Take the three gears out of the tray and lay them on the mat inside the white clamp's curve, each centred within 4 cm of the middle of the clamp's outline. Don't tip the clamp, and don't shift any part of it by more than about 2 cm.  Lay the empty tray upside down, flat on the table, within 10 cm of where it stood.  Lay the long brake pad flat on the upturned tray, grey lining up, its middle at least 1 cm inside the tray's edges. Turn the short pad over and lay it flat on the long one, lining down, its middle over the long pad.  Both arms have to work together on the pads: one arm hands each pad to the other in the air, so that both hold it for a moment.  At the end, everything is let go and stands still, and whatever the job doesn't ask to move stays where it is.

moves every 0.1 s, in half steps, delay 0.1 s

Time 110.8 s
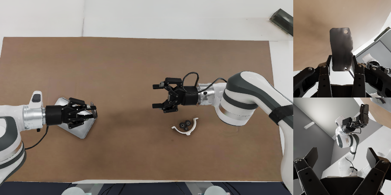C582 R507626266400497494502572431088e601560174 L448650253581558509529447579042e403550144

R541450477493494495500 L430540482490490552490
R532468476493494495500 L432540481489490553490
R523488477495496497500 L432542481489490553490
R518500478494496498500 L432542481489490553490
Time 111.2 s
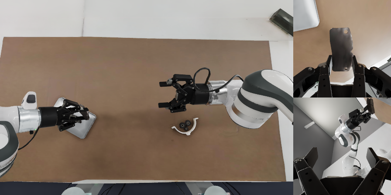C582 R511617266400498494502572431088e602557168 L435656251558581508540463584042e405549138

R517506480494496498500 L431544483490490552490
R516506482494496498500 L431546483490490552490
R516504484494496498500 L434550482490492552490
R516502484494496498500 L436552483490492552490
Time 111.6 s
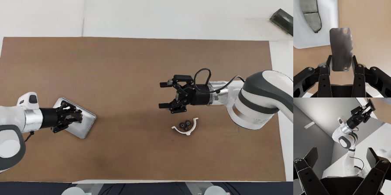C582 R511617265400498494503572430088e602556168 L426662249536593506544478587042e407549137

R515502486497496498500 L437556485491492550490
R512502487 L440560487491492547490
R510502485 L451566490493494537490
R509502487 L462568495494496525490
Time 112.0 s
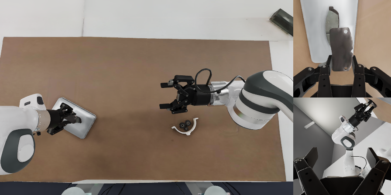C582 R512617265400498494503571430088e602556168 L416668246510600502544494590042e408549137

R509502487 L471568499495498514490
R509502487 L483554503495500507490
R509502487 L491550506
R509502487 L497546505
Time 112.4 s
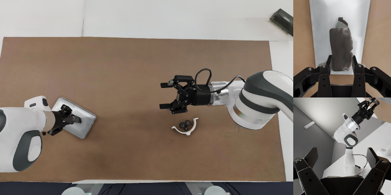C582 R512617265400498494503571430088e602556168 L411674245501600501543499590042e408549140

R510500490 L499546504
R507500493 L499546504
R505500496 L499540504
L502538504
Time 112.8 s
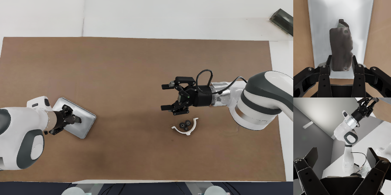C582 R513617264400499492505571429088e603556167 L410677245501600501543499590042e407550142

L502538504
L504536505
L504536505
L504534505
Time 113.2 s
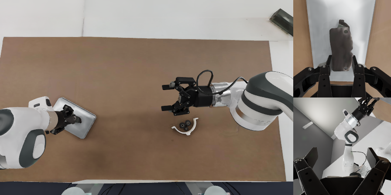C582 R513617263400499492505570429088e603556167 L409680245501600501543499590042e406550144

L505530503
L505526503
L505524503
L505522503
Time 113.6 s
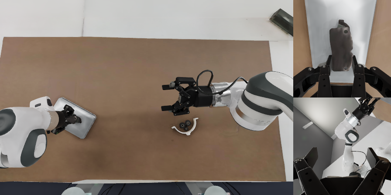C582 R513617263400499492505570429088e603556167 L409681245501600500543499590042e406550145

L505522503
L503520502
L502518504
L502516504
